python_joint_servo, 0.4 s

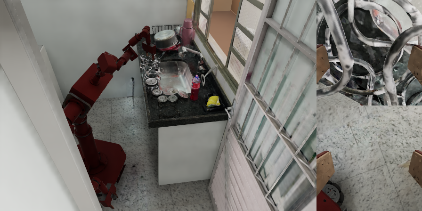R joints 117 -76 -86 -76 18 53 -10, 417 -406 -459, 31 1 -95, 2 -100 0, 74. L joints -95 -13 19 -104 -80 128 -57, 371 769 85, 6 9 -99, 86 -50 1, 74. Base. Head 45 46. Camera 916 -1047 1161, -19 72 -67, 97 25 0
right.servo_j([2.050, -1.329, -1.503, -1.328, 0.321, 0.923, -0.175])
right.gripper.move(0.074)
left.servo_j([-1.661, -0.231, 0.335, -1.808, -1.399, 2.241, -0.996])
left.gripper.move(0.074)
base.move(0.000, 0.000, 0.000)
head.move(0.784, 0.800)

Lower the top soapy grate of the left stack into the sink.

left.servo_j([-1.657, -0.240, 0.339, -1.813, -1.395, 2.236, -0.994])
left.gripper.move(0.030)
